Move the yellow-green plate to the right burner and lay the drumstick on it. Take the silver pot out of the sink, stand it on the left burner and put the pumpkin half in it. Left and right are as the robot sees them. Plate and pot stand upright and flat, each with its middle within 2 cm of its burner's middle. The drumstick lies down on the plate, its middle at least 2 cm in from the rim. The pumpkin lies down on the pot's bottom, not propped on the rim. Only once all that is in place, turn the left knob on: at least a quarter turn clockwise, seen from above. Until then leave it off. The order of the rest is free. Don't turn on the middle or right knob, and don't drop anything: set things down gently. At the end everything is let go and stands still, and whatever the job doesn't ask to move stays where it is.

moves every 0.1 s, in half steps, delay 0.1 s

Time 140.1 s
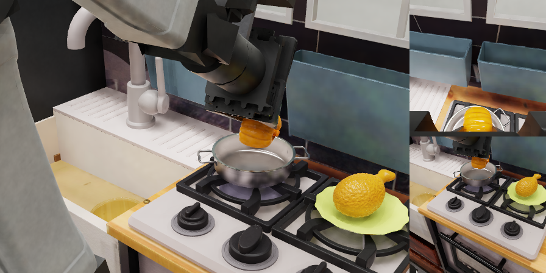C527 R521574407540553575588500453037

R498504498
hold
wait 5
R498514500496500501490
R496532499490500503490
R494552499485500508490
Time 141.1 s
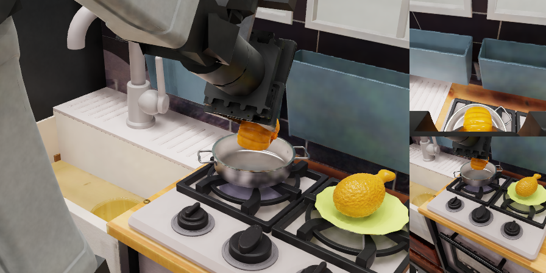C527 R520576407539555574589500454037

R492564497483500508490
R493554495485502508490
R495540495489502506490
R497522494494502503490
R499512494
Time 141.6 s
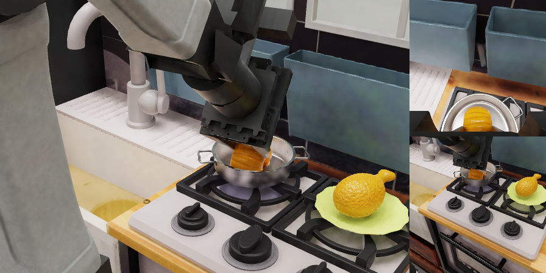C527 R519586406535563569589501454037

R501508496
R501508496
R501508496
R501508496
R501506496
R501506496
R499506496
R499504496
R499504496
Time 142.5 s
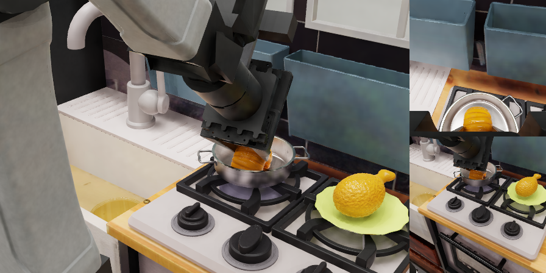C527 R519586406536564569589501454037

R498504496
R498504498
R498504498
R498504498
R498504498
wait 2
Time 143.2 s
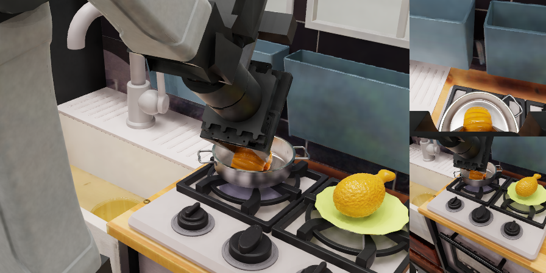C527 R519586406536564568588501453037

hold
R500502498498500500514
R500502498498500500513
R500502498498500500513
hold
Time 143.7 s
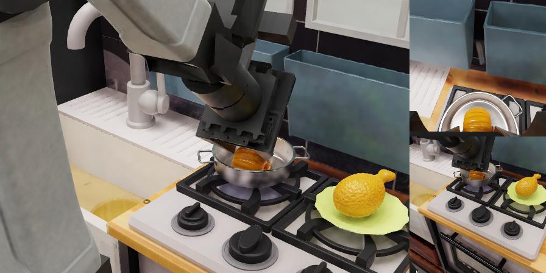C527 R519586406536564568588500453051

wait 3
R500486500504500498500
R502472502507500495500
R502444502515500492500
R500416502523500489500
R491420491519500491500
R479440479510500497500
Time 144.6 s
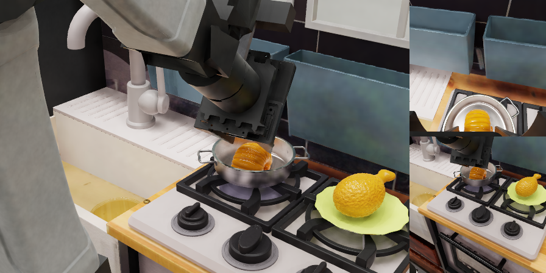C527 R519578406538557573588500453050

R455484451491500509500
R436516428476502517500
R424532411467502522500
R423538405461502523500
R434542414460502521500
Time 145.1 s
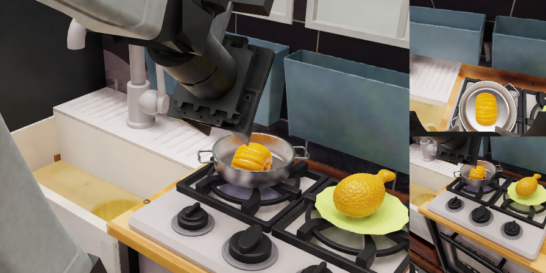C527 R508577396532567567589502455050

R448544424462502519500
R467538446470504514500
R483530464479504509500
R493518481489504506500
R499508490494502503500
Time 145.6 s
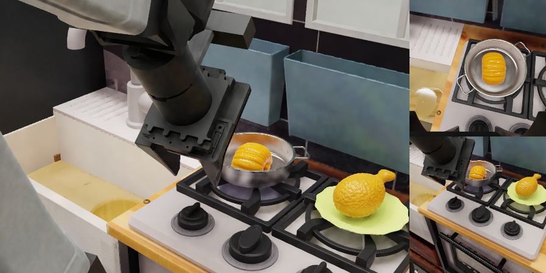C527 R501585387526581553589501454050

hold
hold
hold
hold
R502496502
R500496502
R500496502
R500496502
R502496502
R500496502
R500496502
R500496502
R502496502
hold
R500496502
R500496502
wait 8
R500510500496500501500
R502520498492500503500
R501540494485502506500
R501556490479502509500
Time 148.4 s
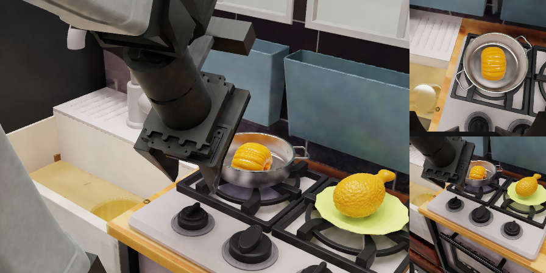C527 R501586386525583550589501454050

R501552490481502509500
R501540492485502506500
R503528494491502505500
R503524496492502503500
R504518498494500503500
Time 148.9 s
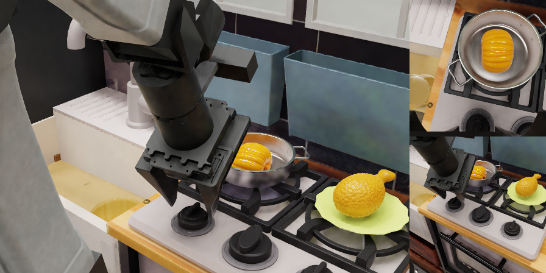C527 R500593384522588542588500453050

R502514498
R502512500
R502510500
R502510500
R502512500498500502491
R502510500498500502491
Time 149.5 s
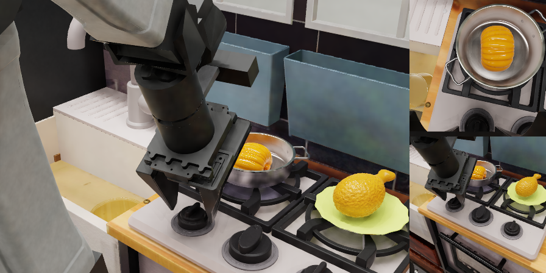C527 R500594384521589540588500453044

R502506502
R502504502
hold
hold
hold
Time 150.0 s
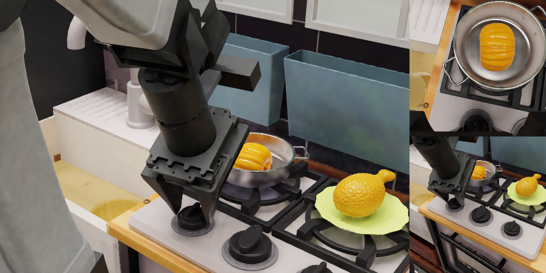C527 R500595384521589540588500453042

R500500500500500500460
R500500498500500500460
R501500496498502498466
R502500498498502498466
R502500498498502498466
R501500496496510502490
R501500496495518505490
R503500496492542513490
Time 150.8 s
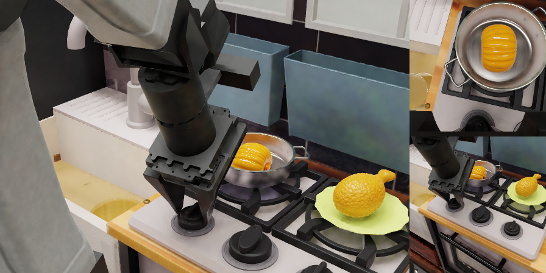C527 R500595384520589540588501453034

R503500496488564520490
R501502496487586526490
R501500496488602530490
R501500494492614529490
R499500494494620529490
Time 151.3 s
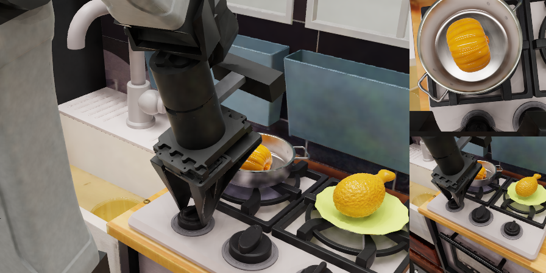C527 R501595384522595521559504420033

R499500494498622529490
R498500496498624529490
R498500496500626528490
R496500497502626528490
R496500499502624528490
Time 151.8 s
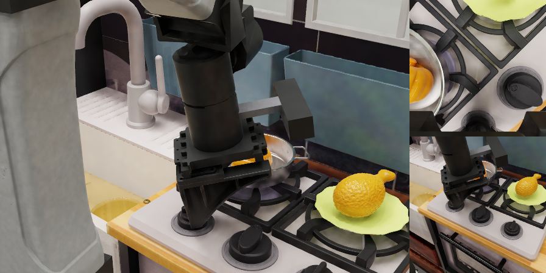C527 R502595384516599504491506401033

R494500501502622530490
R494498501501610526490
R494498503501598524490
R494498503501574520490
R496500502500558516490
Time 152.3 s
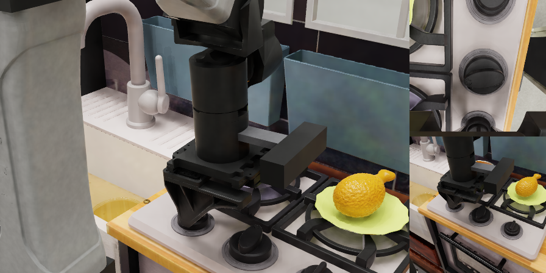C527 R502595383504600498435501424033

R497500504502538512490
R497500504501526508490
R497500504503516506490
R497500504502510504490
R497500504502508504490
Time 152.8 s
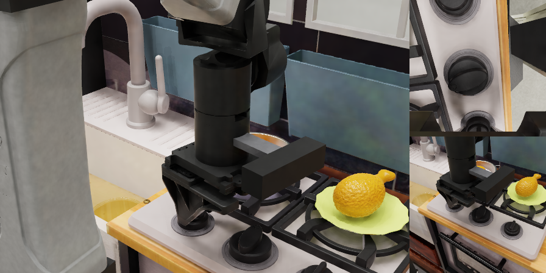C527 R502595383501600497425499433033

R497500504502508504490
R497500504502506504490
R497500504
R497500504
R497500504
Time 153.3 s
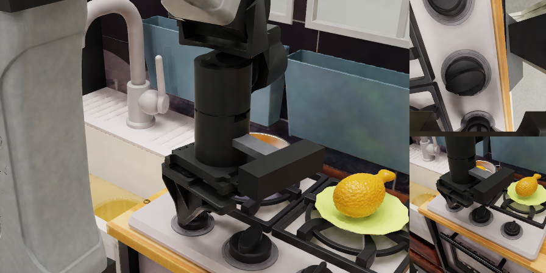C527 R502595383500600497423498436033

R497500504
R497500504
R497500504
R497500504
R497500504
R497500504
R497500504
R499500504
R499500504
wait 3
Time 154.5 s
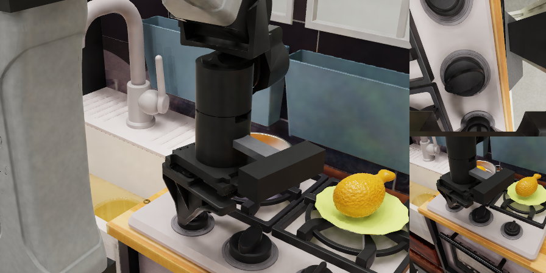C527 R502595383499600497423498437033

R500500502502500500519
R500500502502500500519
R500500502502500500519
R503502492
R501504480490500497500
R501504478488500498500
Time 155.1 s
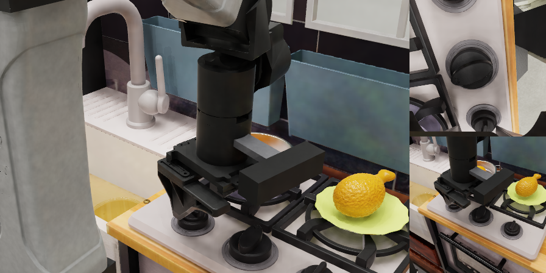C527 R502594386498600503423501437052

R501504478488500498500
R502492484495500495500
R505478493503500492500
R506446499513500488500
R506418503518500486500
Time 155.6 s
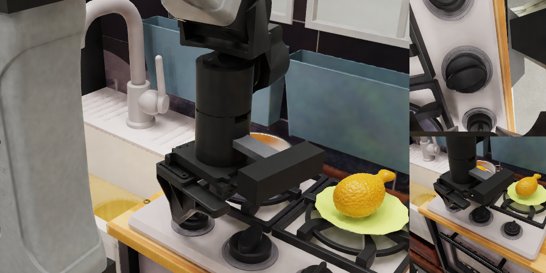C527 R502593384500600501423501437052

R502406502518500486500
R502406502515500488500
R502424504511500493500
R502444500507498495500
R500466498
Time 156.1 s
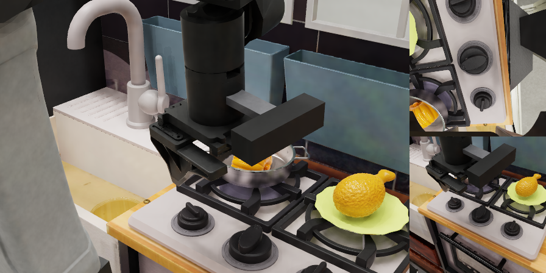C527 R502579384506599510423511437052

R500476500
R503478506
R505476507505498495500
R507476509505498495500
R507476511507498495500
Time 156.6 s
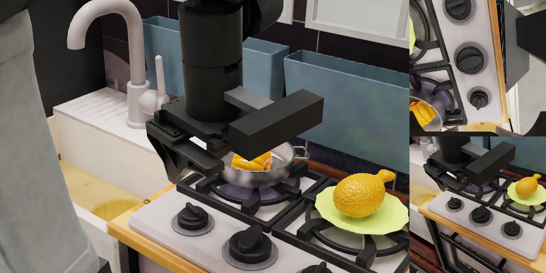C527 R501579383505600508423509437052

R507480509507500495500
R503488506
R502494504
hold
hold
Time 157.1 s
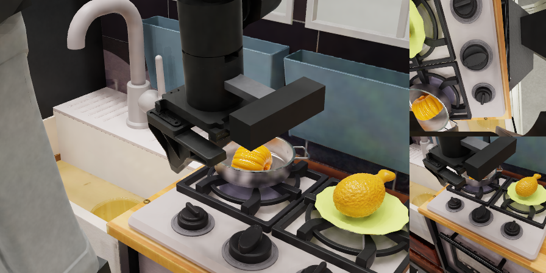C527 R502576384507599511423512437052

hold
hold
hold
hold
hold
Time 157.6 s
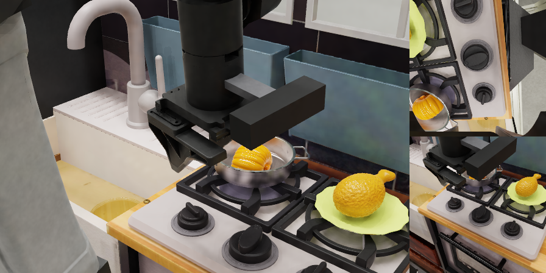C527 R502576384507599511423513437052

hold
hold
hold
hold
hold
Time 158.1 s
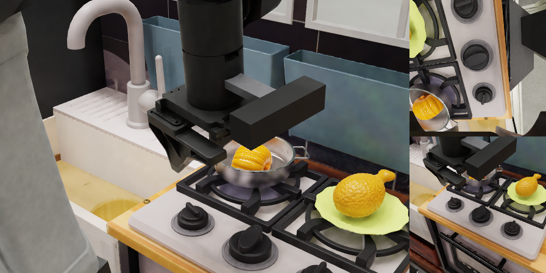C527 R502576384507599511423513438052

hold
hold
hold
hold
hold
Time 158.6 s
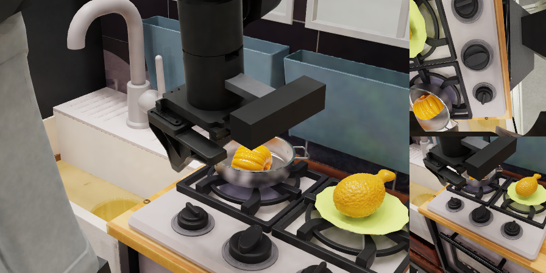C527 R502576384507599511423513438052

done
